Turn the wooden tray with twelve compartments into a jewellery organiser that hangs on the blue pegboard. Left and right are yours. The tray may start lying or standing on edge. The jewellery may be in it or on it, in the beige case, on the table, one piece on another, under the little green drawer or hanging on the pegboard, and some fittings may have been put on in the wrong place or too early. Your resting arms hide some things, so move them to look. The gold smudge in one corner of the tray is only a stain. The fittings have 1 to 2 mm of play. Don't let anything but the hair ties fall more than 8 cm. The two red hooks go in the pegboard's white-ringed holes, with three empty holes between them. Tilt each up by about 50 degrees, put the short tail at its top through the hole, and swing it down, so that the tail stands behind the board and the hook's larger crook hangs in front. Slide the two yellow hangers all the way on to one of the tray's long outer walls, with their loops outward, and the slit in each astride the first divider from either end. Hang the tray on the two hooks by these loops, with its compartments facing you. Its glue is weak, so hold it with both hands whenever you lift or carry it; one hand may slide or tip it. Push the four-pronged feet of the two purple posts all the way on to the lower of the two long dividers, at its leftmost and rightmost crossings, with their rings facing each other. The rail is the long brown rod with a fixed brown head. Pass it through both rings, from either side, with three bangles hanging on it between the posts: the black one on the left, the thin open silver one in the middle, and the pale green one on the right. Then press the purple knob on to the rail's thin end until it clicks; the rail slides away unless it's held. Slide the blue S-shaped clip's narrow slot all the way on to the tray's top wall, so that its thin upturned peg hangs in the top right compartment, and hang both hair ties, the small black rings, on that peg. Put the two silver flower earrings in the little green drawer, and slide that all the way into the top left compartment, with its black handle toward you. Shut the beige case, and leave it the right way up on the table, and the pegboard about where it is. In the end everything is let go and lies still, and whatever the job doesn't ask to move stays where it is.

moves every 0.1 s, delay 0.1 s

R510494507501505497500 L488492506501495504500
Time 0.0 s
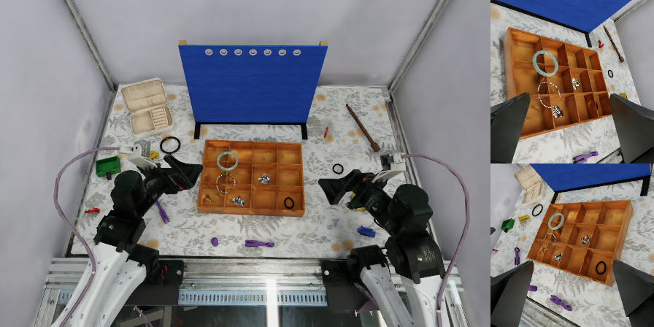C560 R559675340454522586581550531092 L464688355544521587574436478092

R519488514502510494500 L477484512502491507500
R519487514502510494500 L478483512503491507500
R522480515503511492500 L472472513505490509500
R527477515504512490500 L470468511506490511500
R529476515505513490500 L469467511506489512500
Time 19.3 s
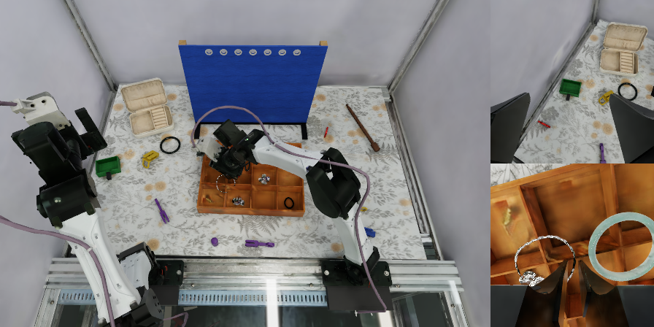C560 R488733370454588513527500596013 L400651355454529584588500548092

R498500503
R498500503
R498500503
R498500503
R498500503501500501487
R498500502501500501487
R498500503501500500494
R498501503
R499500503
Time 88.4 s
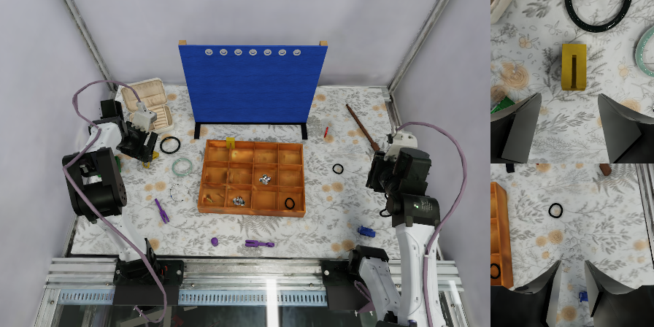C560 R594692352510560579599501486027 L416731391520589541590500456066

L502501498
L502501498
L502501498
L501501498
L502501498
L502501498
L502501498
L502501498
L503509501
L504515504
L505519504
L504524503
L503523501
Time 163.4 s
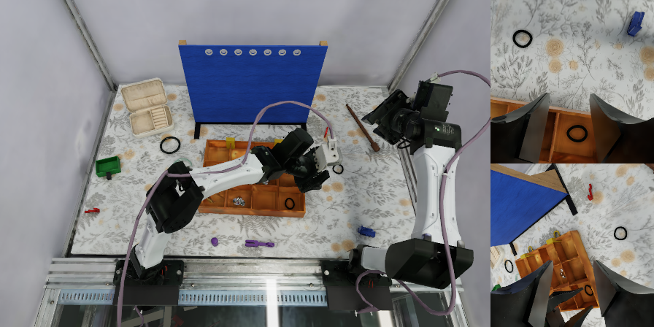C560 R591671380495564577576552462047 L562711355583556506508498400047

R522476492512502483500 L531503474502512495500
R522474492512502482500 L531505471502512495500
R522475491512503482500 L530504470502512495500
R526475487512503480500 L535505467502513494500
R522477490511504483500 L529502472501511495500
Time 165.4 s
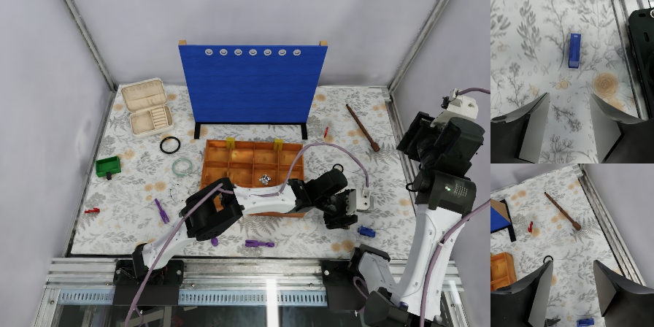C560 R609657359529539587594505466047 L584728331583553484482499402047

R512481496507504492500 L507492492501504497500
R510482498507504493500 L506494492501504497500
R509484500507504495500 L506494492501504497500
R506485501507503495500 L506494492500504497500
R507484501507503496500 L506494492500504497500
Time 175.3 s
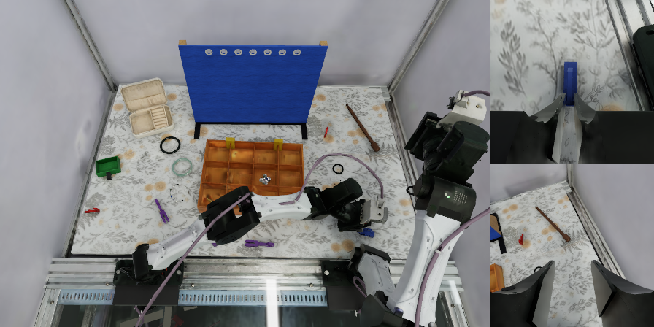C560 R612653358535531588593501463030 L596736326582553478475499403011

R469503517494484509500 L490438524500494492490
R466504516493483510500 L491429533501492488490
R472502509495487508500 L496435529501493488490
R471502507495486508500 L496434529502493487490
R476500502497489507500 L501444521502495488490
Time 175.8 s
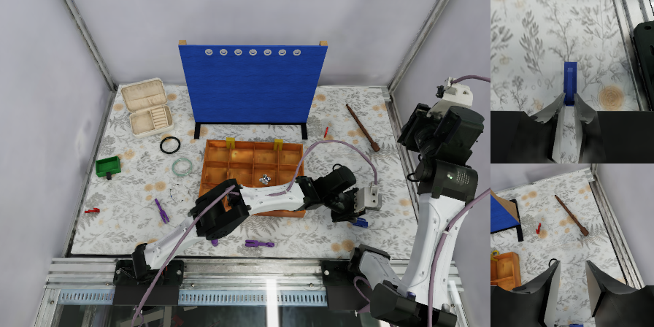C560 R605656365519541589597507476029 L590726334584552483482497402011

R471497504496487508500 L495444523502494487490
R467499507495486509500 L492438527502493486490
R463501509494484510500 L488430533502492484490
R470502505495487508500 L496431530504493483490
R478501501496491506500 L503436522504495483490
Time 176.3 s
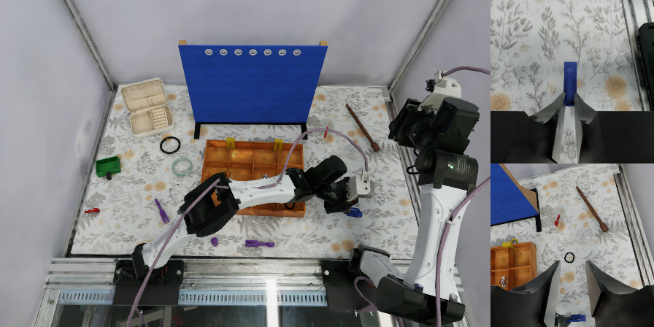C560 R597657369504546589598514488029 L583719340586550489489496401011

R476499500496490507500 L499439519504495484490
R469498502495487509500 L491440523503494484490
R463500505493484511500 L484435527503492484490
R468501502494486509500 L490433527505493483490
R467502500493486510500 L488428529506493481490
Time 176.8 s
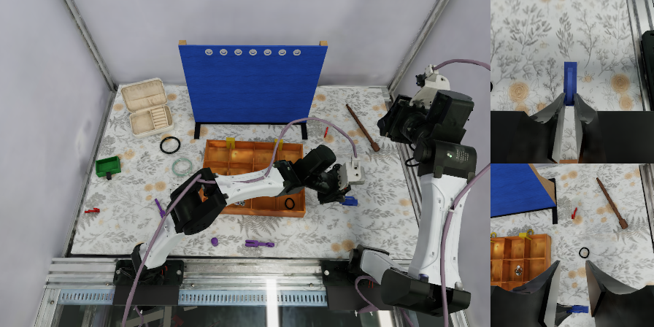C560 R590658372491550586598521497029 L577711345589546494496496400011

R465500498493486510500 L485430527506493481490
R460498499492484511500 L479433526505492482490
R467499499493486509500 L485439523505493484490
R467501497492487510500 L484437523505493483490
R466501495492486511500 L481437522506493482490
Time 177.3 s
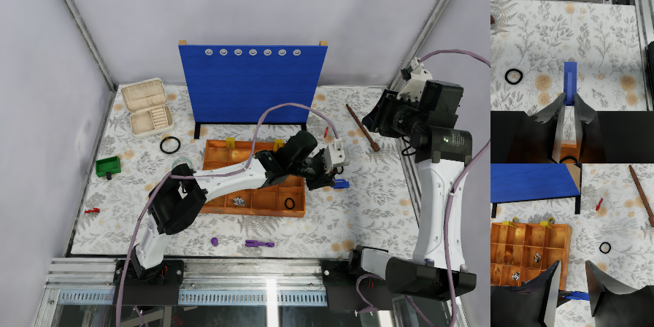C560 R582659374477555580595530507029 L569700352592538502503497400011

R460499495491484512500 L473438522505492482490
R466498494493487510500 L480441521506493483490
R466498493492487510500 L479437520507492482490
R465498491491487511500 L477438518507493482490
R461497492490485512500 L468441518506491482490
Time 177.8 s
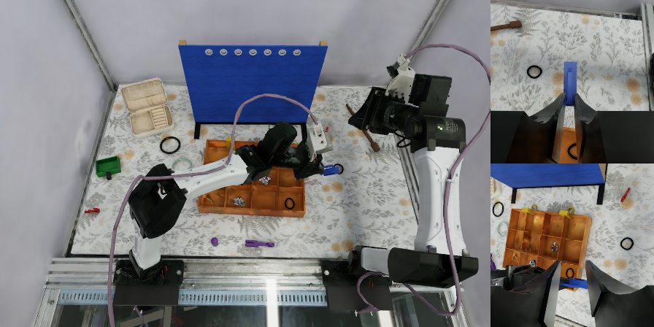C560 R572660374462558573591539516029 L558693357594531510512497401011

R467498492492487510500 L476445518506493484490
R466499490491487510500 L474443517507492483490
R465498488490487511500 L473444514508493483490
R461496488489485512500 L465448513508492483490
R468496489491487510500 L472450514508493484490
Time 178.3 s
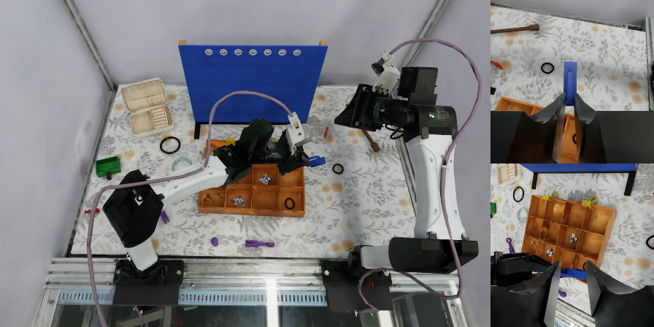C560 R562660375448559562584549523029 L545686360595524519521497402011

R468497487490487511500 L471447513509493483490
R466496485489487511500 L469450509509493483490
R461495484488485512500 L461453507508491483490
R467495485490488510500 L470454508508493484490
R467496484488488511500 L470452506509493483490
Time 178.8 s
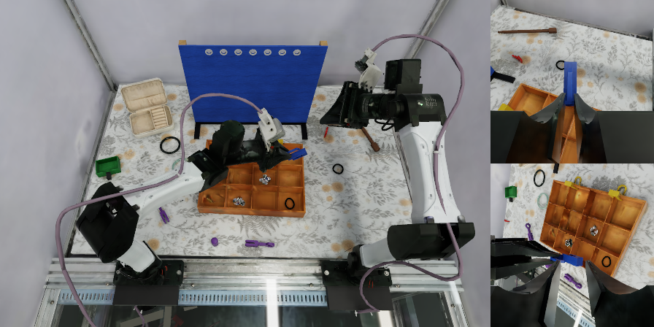C560 R553661374436559550576559527029 L531680362594515529530497405011

R466495482487487511500 L468454505510493483490
R461494482486486512500 L459461503509491484490
R458496481485485513500 L458459502510491483490
R460496480484486513500 L464457501511492483490
R463494480486487512500 L470460500511493484490
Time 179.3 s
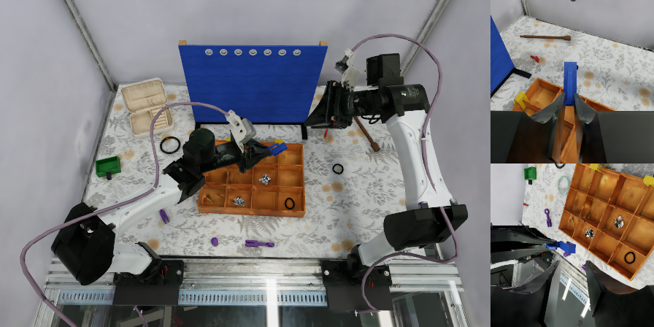C560 R542662372426558534567569527029 L517675361592504539539497408011

R469492482488488510500 L477465502509494487490
R473493482490490509500 L486468503508496489490
R477493484491492508500 L493470504507497491490
R479495484492493507500 L497472505507498492490
R481496486493493506500 L497474505506498493490
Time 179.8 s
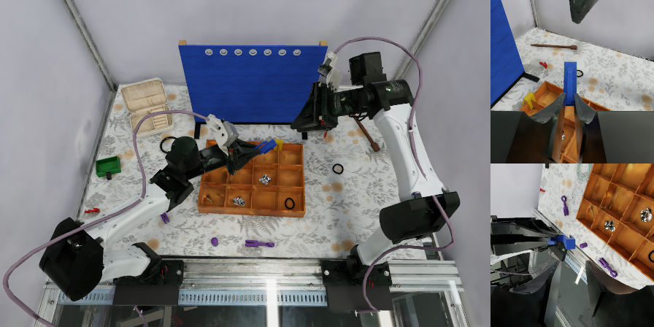C560 R534662370420555524560576526029 L512673361591498542541497409011

R481498489493493505500 L497475505506498493490
R482499490493494505500 L497475504506498493490
R482499491494494505500 L497475505507498493490
R484496491495494505500 L497475505507498493490
R487496490496495505500 L497475505507498493490
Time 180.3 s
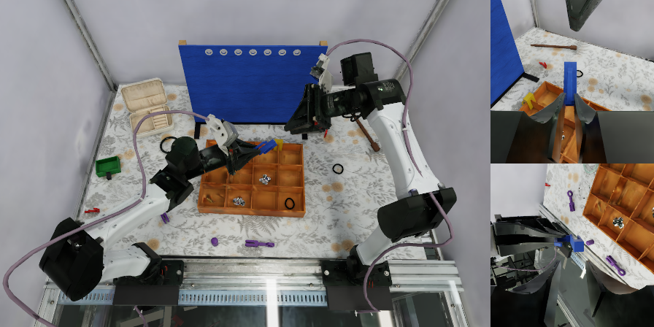C560 R530663369418554520558578524029 L512673361591497542541496409011

R490497491496495504500 L497475505507498493490
R492497491496495504500 L497475505506498493490
R492497490496495504500 L497475505506498494490
R492497490496495504500 L497475505506498494490
R492498491496495503500 L497475505506498494490
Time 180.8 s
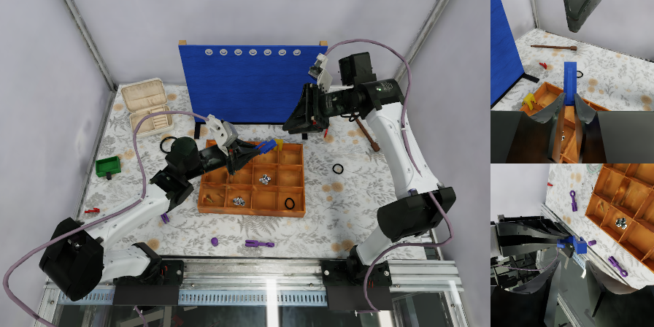C560 R529662369418554520557579524029 L512673361591497541541497409011

R492498491496495503500 L497475505506498494490
R493498491496495503500 L497475505506498494490
R493497491496495503500 L497475505506498494490
R493497490497496503500 L497475504506499494490
R493496490497496504500 L499477503506499494490
R493496490497496504500 L500481501505500495490
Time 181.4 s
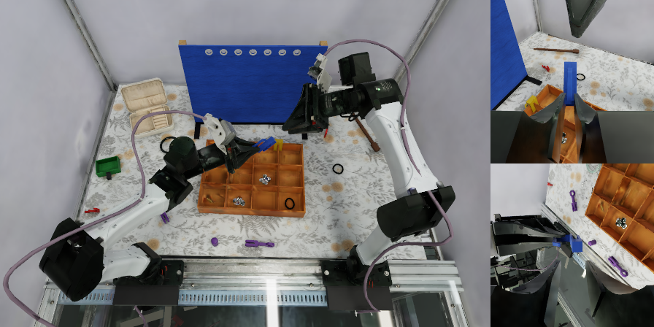C560 R529663370418554520557579524029 L511670362590494543543498410011

R493496489497495503500 L501485500504500497490
R493496489497495503500 L501488500503500498490
R493496489497495503500 L501490500
R493495489497495503500 L501490500
R493495489497495503500 L501490500
R493495489497495503500 L501490500
R493495489497495503500 L501490500
R493495489497495503500 L501490500
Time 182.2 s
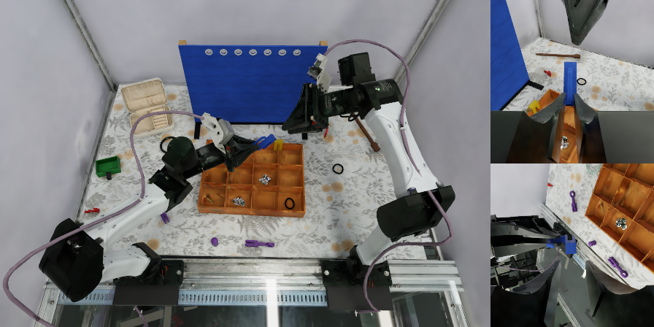C560 R529663370418553519557579524029 L511669362590492543543498410011

R494496489497496503500 L501491500
R496497492497497502500 L501493500
R498498495 L500497500
R500499497
R500499498
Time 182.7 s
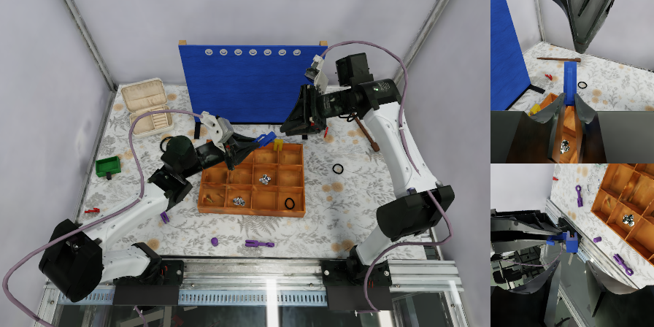C560 R528662367416552516554581524029 L512667362590490543543499410011

R500499498
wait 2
R497500498
R495502498499499499500
R492504497499498499500
R494504499
R495504500
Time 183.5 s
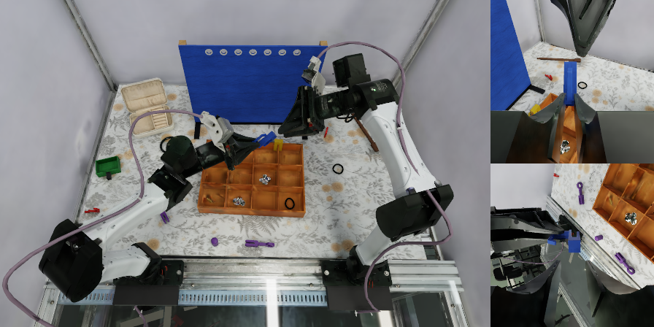C560 R526663366416552513553581524029 L512667362590490543543499410011

R495505501500500498500
R496505501
R497505502
R499504504
R501504505
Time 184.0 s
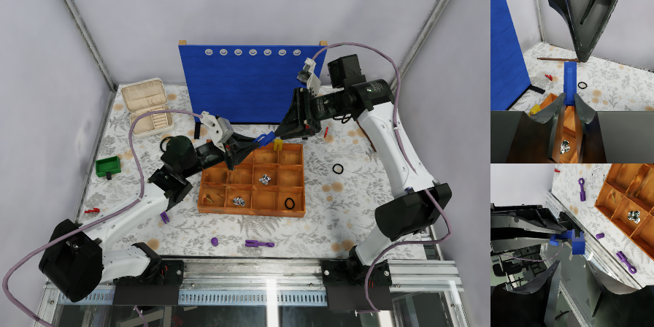C560 R524663365415552511553581525029 L512667362590490543543499410011

R501504505
R501504505
R501504505
R501504505
R501504505
R500503504
R500503503
R500502502
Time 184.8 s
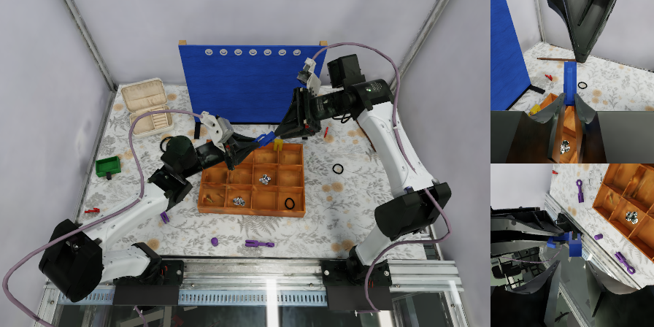C560 R524664366416553512555580525029 L512667362590490543543499410011

hold
hold
hold
hold
hold
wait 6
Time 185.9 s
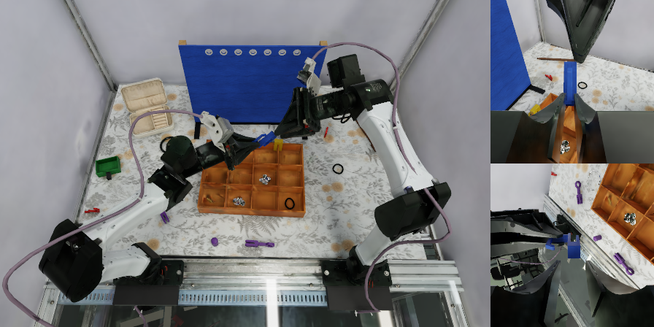C560 R524664366416553513555580525029 L512667362590490543543499410011

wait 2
R494504501
R489507502
R487508502
R488506504
R491504505
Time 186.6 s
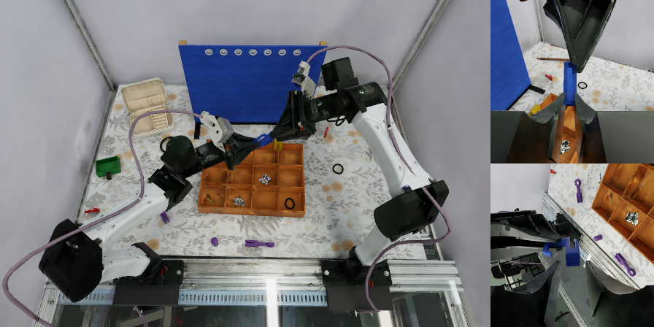C560 R521667366417554511555580524029 L512667362590490543543499410011

R492503506501501501500
R492504505
R492504505
R492504504
R493503504
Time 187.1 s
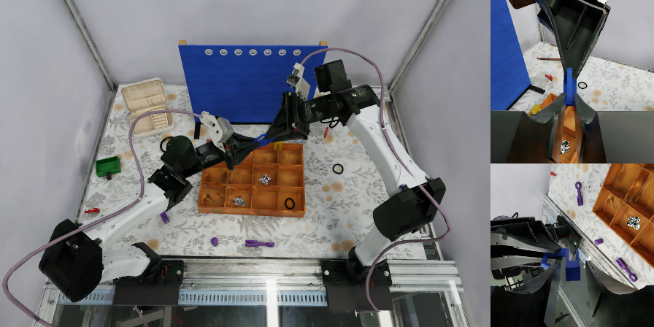C560 R518669367416554511555580524029 L512667362590490543543499410011

R496501503
R498500503
R500499503
R500499502
hold
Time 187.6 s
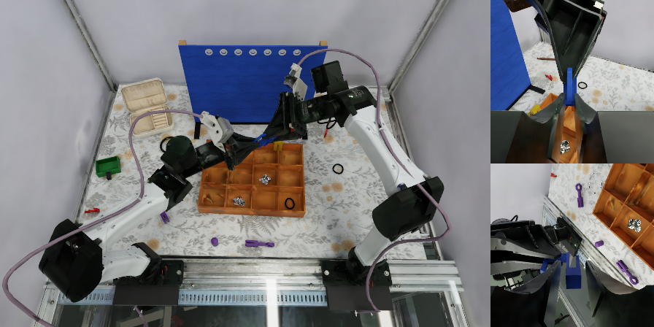C560 R517669367416553512555580524029 L512667362590490543543499410012

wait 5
R500499501500500501477
R500499501500500501477
R500499501500500501485
R500499500500500501493
R500499500500500501493
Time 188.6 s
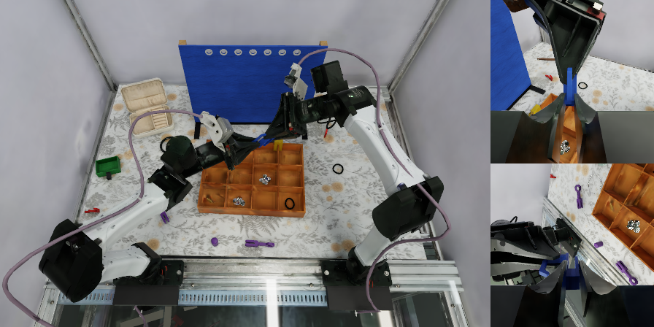C560 R517669368416553512555580524014 L511666362590490543543499410011

R500499500500500501493
hold
hold
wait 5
L500500500500500500514
L500500500500500500513
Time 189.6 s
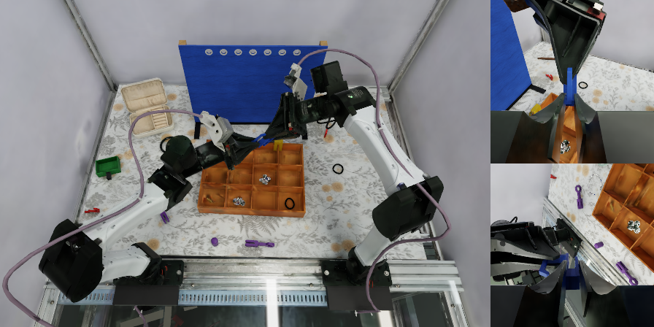C560 R516670368416553512555580524014 L511667362590490543543499410012

R500498499 L500500500500500500512
R500498498
R500498498
R501498498
R501499498
R501498498 L494500497
R500498498 L488501494
R513500506505497497490 L478503489
R525501514509495495490 L470508484
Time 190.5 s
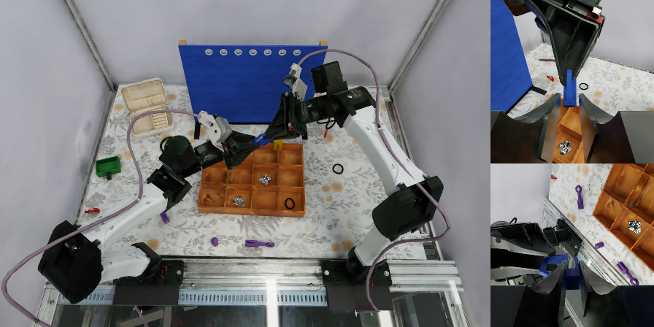C560 R516670368416553513555580524014 L509663362589487544544501410023

R529507520514491491490 L462519489495497503500
R528513523516488489490 L460526497490494505500
R518515512513487490490 L470529502488494506500
R515519510513486489490 L471535508485491507500
R515520511514486488490 L470541513482489508500
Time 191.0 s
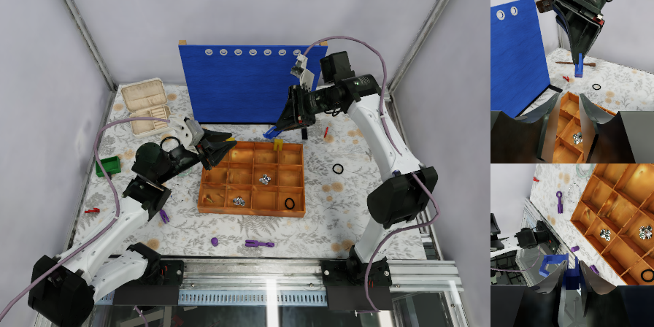C560 R524673377419558513558571540014 L494661361584485552553502415023

R514515511514488489490 L473540512483489507500
R516518515515487488490 L467539514482486507500
R517522516515486486490 L465537514482484507500
R515517514513489488490 L470533512484486506500
R515521515513487487490 L465532512484483506500
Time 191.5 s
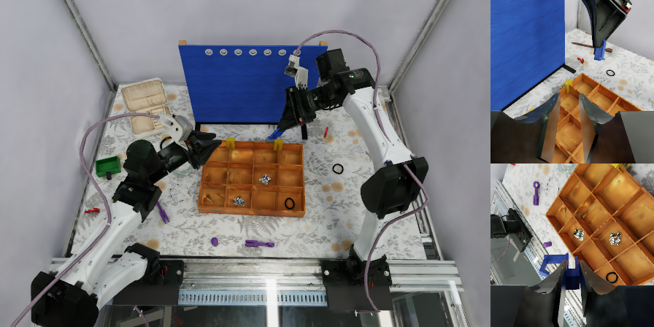C560 R527680383424564512557556560014 L482668366574498567567494426023

R517523515514486486490 L464529511485482506500
R515517513512488489490 L470523508488486506500
R515521514512486488490 L464521507488484506500
R516522515513484487490 L462522506487483507500
R514516512511487488490 L468520504488485506500
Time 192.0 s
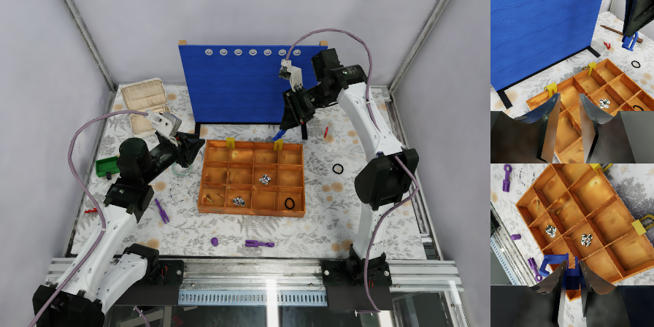C560 R530687389429570511552541575014 L470674370560510579580489441023

R515520512511485487490 L465521501487484506500
R516522512511484486490 L462523499486483506500
R514517510509486489490 L467521498488486505500
R515521511509484488490 L464522495487484506500
R516523511510482487490 L462523492486484506500
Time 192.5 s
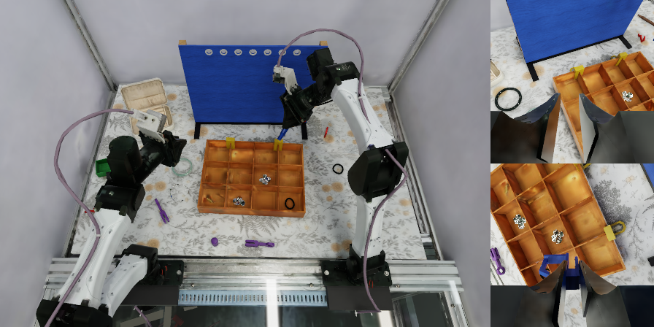C560 R533694394435576509543526587014 L458677371543521588590488459023

R514517509509485489490 L469520493488486506500
R515521509509483488490 L464520490487484506500
R515523510509482487490 L463523486485484506500
R513519508507484489490 L469520487487487505500
R514524509507483489490 L465521483486485506500
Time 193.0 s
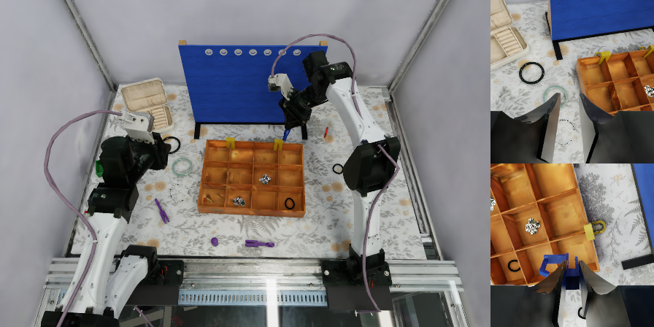C560 R536702400442581508528511595014 L445681369523534591597489479023

R515528509507481488490 L465522479485485506500
R513522506506484490490 L471519482487487506500
R512527505505486491490 L470519479486486506500
R511527503504488492490 L473519477486487505500
R510529502503490493490 L472519476486487505500
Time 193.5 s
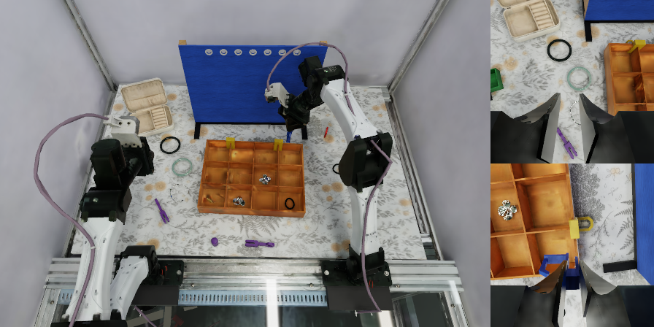C560 R538711403447585505513502599014 L435685363506545589600494496023

R508521501503492494490 L479516481489490504500
R506515501502495496490 L483514482489492503500
R505511501502496497490 L487513483490494503500
R505510500501497497490 L486511483491494503500
R505508498500498497490 L488511485491494503500
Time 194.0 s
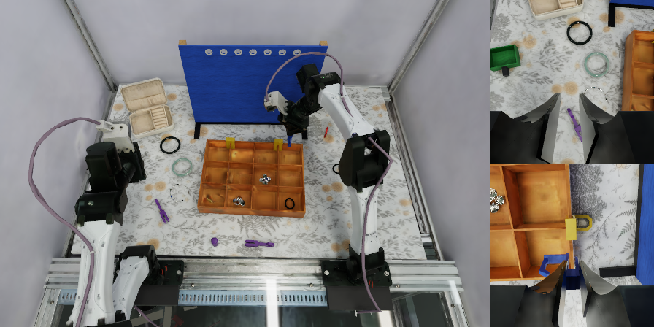C560 R539718404449586504508500600014 L428687358495552585600497508023

R505506498500498497490 L489511486492495502500
R506506497500498497490 L490510487492495502500
R506506496499498497490 L490509487493496502500
R506506496499498497490 L491509487493496502500
R505504497500498497490 L493508489494497502500
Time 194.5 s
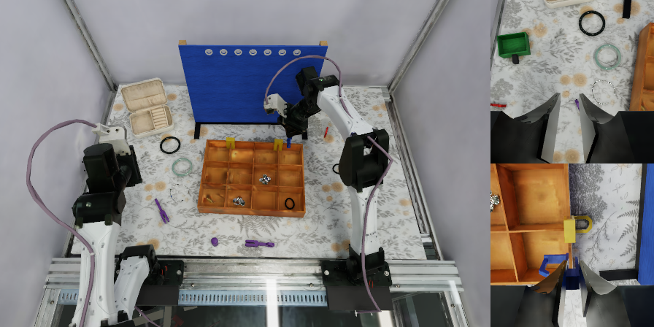C560 R539720404449586504507500600014 L424689355489556582599500514023

R506503497500498497490 L495507491495498501500
R506502496499498497490 L497506493495499501500
R506500496499498497490 L498506494496499501500
R506500496499499497490 L499505494496499501500
R506499496499499497490 L499505495496500500500
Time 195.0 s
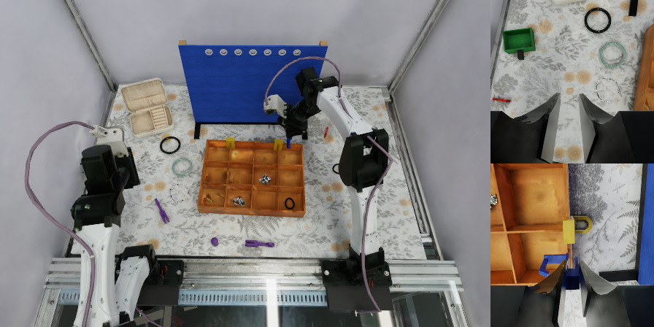C560 R539721404449586504507499600014 L423688354486556582599501516023

R505500496499499497490 L499506495496500500500
R506500496499499497490 L500506495496500500500
R506500496499498497490 L501506496496500500500
R505500495499498497490 L501507496496500500500
R505500495499499497490 L500506496496500500500
R506499495499499497490 L500506496496500500500
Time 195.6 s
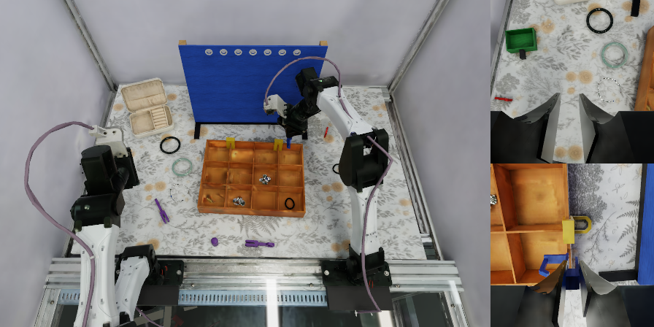C560 R539721404449586504507499600014 L423688354486556582599501517023

R506500495499499497490 L500507496496500500500
R506499495499498497490 L500506496496500500500
R505499495499498497490 L500506496496500499500
R505499495499499497490 L500506496496500500500
R506499495499499497490 L500507496496500500500
R506499495499499497490 L501507496496501500500
R506499495499498497490 L500507496496500499500
R505499495499498497490 L500507496496500499500
R505499495499499497490 L501507496496501500500
R505499495499499497490 L501507496496501499500
R506499495499499497490 L501507496496501499500
R506499495499498497490 L501507496496501499500
R506499495499498497490 L502507496496501499500
R505499495499498497490 L503507496496501499500
R505499494499499497490 L503506497497501499500
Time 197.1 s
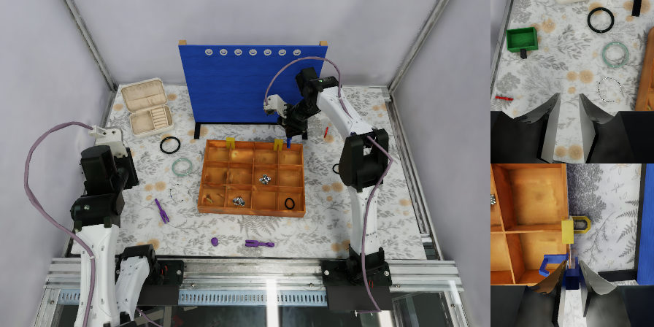C560 R539721404449586505507499600014 L423689353485556581599501517023

R505499494499499497490 L502505497497501500500
R506499495499499497490 L501505498
R506498495499498497490 L501505498
R506497495499498498490 L501505498
R505497495499498498490 L501505498
R506500495499498497490 L501505498
R508503495499498496490 L501505498
R509505495499498495490 L501505497
R509505495499498495490 L501505497
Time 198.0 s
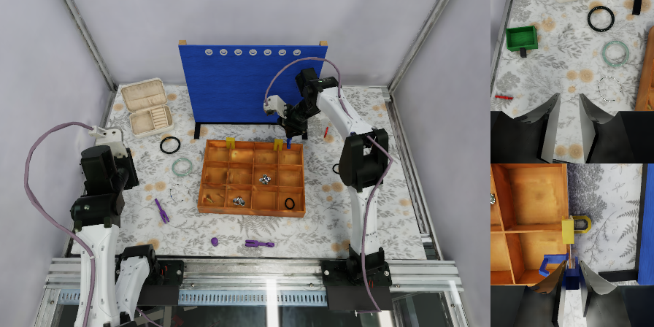C560 R539722404450586504507499600014 L423689353485557581599501517023

R508504495499498496490 L501505498
R507502495500498496490 L501505498
R506501495499498497490 L501505498
R506500495499498497490 L501505498
R506497496500498497490 L501505498
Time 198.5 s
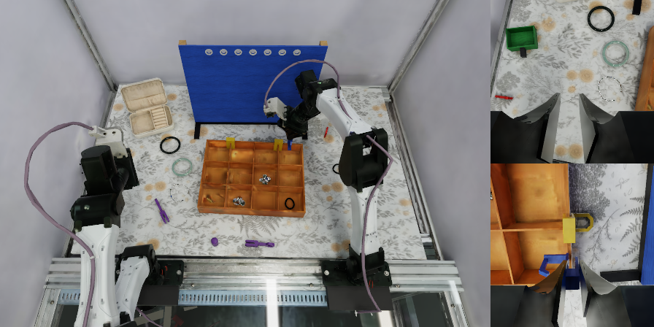C560 R540723404451587504507499600014 L423689353485557581599501517023

R506497496500498497490 L501505498
R506497496500498497490 L500504498
R506497496500498497490 L500503499
R506497496500498497490 L500501499
R505497496
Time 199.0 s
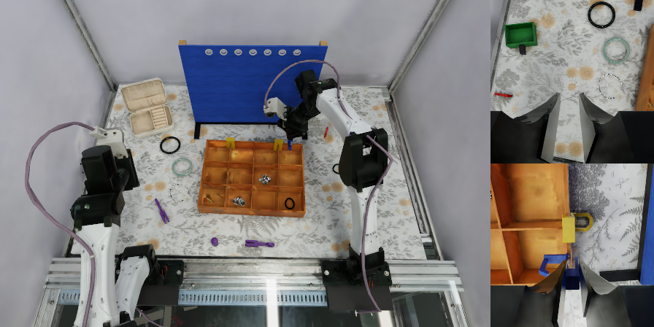C560 R540723404452587504506498600014 L423690353485558580599501517023

R504497495
R503497496
R502496496
R502496496
R502496496
R501496496
R501496496
R501496496
R501496496
R501496496
R501496496
R501496497
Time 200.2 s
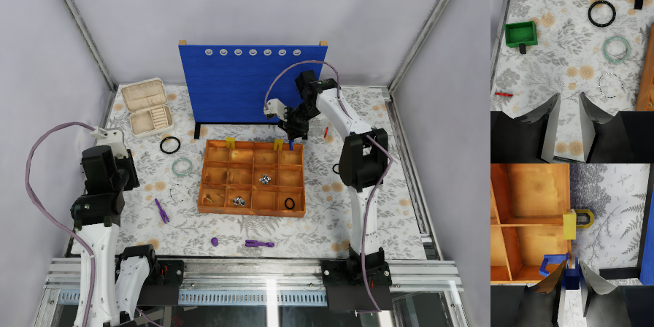C560 R541724404453588503505499600014 L423690352486559580599502517023

R501496498
R500496499
R500496500
R500496501
R500496501
R500497501
R500498501
R500498501
R500498501
R500498501
R500498501
R500498501
R500498501
R500498501
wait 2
R500498501
R500498501
R499497501
R499498501
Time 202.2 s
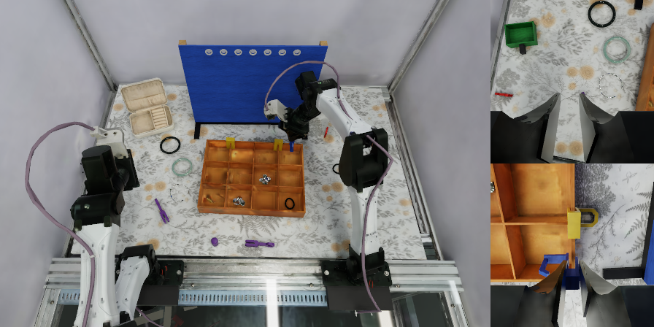C560 R541724403453588502505500600014 L423690353485559580599502517023

R499499502
hold
hold
R499500502
R499500502
R499500502
R499501502
R499501502
R499500502
R499501502
R499500502
R499500502
R499501502
R499500502
R499500502
R499501502
R499500502
R499501502
R499501502
R499501502
R499501502
R499501502
R499500502
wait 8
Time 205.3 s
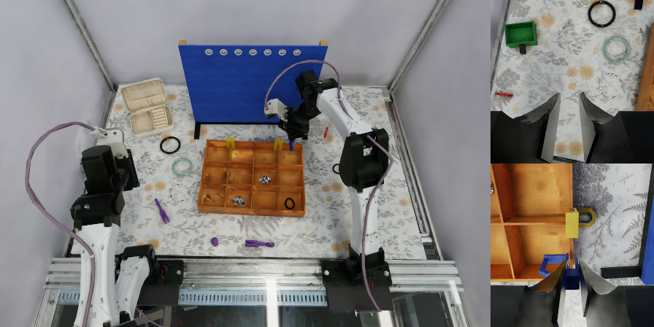C560 R541723403453588503505499600014 L423690353485559580599502517023

R500503500
R500503499
R500503499
R500506499
R500509499
R500511499
R501514498
R501517497
